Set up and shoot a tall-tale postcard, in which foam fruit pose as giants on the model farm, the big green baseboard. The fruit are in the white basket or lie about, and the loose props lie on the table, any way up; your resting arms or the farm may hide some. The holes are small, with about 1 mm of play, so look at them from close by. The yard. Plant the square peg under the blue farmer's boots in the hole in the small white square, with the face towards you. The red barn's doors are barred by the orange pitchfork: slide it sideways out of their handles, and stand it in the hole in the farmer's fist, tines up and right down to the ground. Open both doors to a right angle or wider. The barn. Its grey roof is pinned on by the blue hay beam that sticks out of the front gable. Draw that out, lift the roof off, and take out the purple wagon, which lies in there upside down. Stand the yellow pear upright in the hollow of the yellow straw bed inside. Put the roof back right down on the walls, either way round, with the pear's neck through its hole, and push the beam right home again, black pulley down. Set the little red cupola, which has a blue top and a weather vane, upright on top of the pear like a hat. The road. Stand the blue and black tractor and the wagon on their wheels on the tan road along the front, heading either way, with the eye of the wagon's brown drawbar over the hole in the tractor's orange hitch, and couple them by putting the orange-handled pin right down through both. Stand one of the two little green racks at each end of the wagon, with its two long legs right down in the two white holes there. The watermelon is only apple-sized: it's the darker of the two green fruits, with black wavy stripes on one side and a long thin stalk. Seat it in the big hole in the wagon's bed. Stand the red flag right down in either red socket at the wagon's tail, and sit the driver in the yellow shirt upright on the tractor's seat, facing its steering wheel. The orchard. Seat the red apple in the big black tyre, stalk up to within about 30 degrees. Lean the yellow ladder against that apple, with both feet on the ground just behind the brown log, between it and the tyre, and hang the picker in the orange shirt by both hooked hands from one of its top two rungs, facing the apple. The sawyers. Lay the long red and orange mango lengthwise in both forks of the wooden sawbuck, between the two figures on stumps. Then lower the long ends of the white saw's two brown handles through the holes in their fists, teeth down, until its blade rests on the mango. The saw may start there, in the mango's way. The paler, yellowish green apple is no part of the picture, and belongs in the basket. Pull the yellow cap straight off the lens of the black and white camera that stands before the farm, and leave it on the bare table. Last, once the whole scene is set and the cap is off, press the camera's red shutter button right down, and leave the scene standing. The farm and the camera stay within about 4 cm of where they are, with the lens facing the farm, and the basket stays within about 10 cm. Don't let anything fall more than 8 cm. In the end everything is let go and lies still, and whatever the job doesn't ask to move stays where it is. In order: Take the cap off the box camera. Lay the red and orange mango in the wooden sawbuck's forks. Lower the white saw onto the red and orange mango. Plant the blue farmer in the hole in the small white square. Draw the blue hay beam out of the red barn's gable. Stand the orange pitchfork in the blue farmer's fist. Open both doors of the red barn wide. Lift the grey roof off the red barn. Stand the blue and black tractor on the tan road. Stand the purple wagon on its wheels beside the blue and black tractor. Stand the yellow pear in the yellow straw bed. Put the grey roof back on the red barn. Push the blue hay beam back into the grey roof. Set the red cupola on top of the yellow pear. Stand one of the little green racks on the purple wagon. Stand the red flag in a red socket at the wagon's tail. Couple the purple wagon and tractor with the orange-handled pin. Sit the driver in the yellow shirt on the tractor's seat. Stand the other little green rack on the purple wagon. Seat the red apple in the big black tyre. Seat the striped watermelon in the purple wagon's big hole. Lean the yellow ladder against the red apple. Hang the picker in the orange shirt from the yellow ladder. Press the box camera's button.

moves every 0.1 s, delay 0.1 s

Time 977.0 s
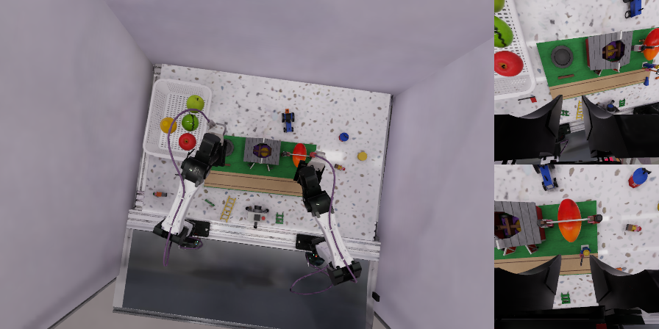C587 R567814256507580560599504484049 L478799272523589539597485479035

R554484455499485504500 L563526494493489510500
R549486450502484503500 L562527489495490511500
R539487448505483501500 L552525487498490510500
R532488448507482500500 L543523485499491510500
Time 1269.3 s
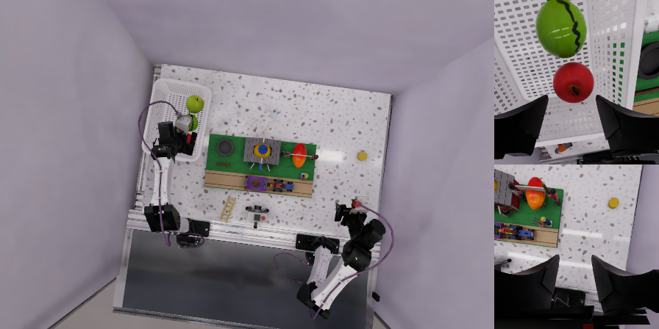C587 R600799224496567574600501504056 L431835287515591539595498468087

L501505500
L502511501
L502513501
L502512503
L502509504
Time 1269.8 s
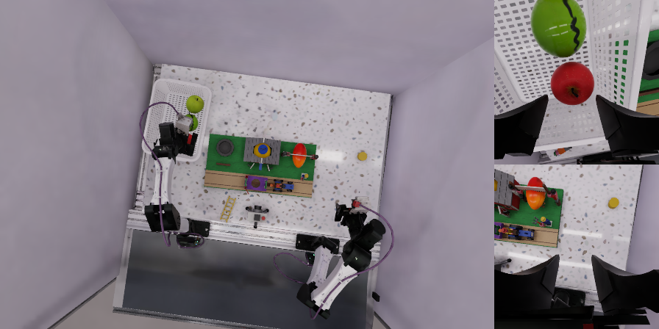C587 R600799224496567574600501504056 L431838286515591538595498468087

L501508505
L502508504
L502508504
L502510504
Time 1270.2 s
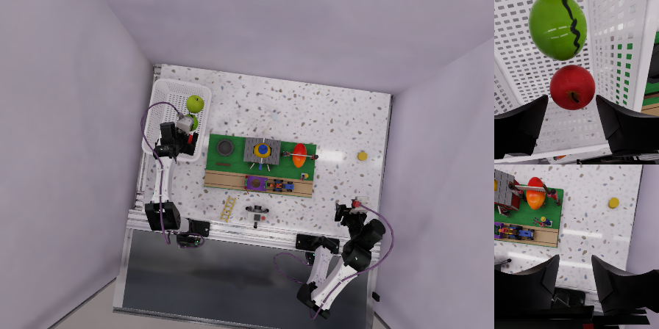C587 R600799224496567574600501504056 L431840287515591539595499468087

L502511504
L502512504
L501512504
L501512504
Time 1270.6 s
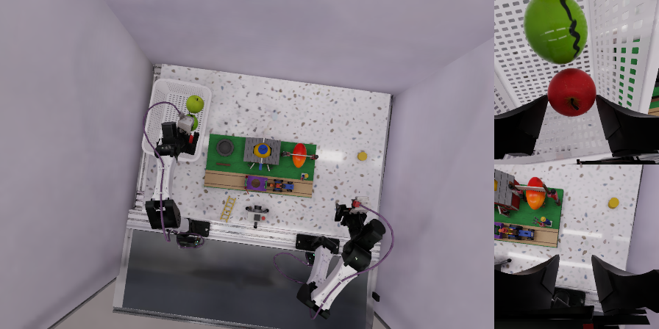C587 R600799224496567574600501504056 L432843288515591539595498468087

L501509504
L502509504
L502509504
L502508504
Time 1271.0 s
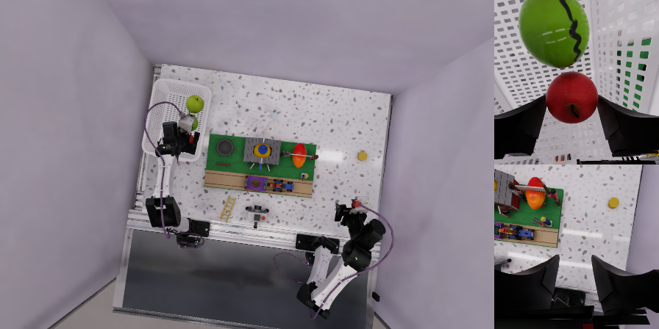C587 R600799224496567574600501504056 L432845288515591539595499468087

L501507502
L500504501
L500503501
L500502501
